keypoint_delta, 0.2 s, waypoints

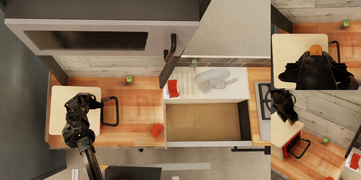R -104 713 112, 2 94 33, 100 -1 -2, 26. Camera 997, 5 98 21, 100 -5 0

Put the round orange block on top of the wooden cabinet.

R495508497527500497475500499
